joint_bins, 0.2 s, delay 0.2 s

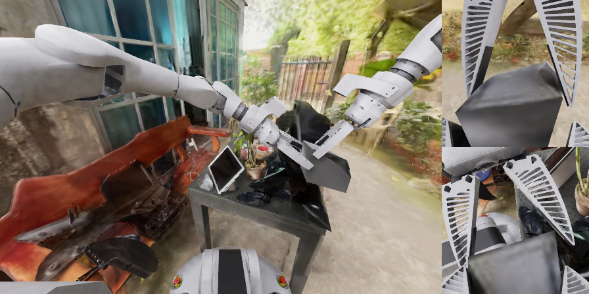R joints 76 -71 -152 -100 61 -46 71, 209 -275 309, 12 52 -85, 86 -47 -17, 94. L joints -26 17 121 -77 -90 2 -49, 223 -244 281, -19 -83 -53, -97 23 -1, 119. Base. Camera -239 23 548, 89 1 -45, 0 -100 -2

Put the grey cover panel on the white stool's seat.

130 130 127 128 129 130 127 176 131 130 120 127 132 133 130 231 128 128 128
